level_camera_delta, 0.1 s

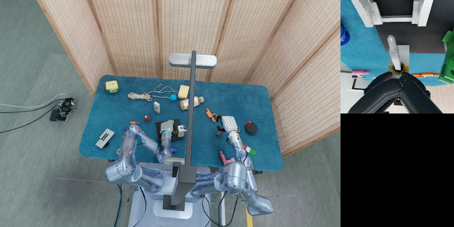R 319 1117 526, -72 66 22, -4 -36 93, 22, tips -29 100 108, -51 117 133, -52 87 95, -55 85 65, -70 83 53. L 54 1218 515, 73 69 4, -11 6 99, 15, tips 19 102 110, 43 111 135, 38 76 82, 48 74 63, 62 70 51. Camera 1297, 2 88 47, 100 -2 0

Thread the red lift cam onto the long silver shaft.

R500500500500500500505t500500499i500500500 L494481501500499500506t500500499i500500500l500500500
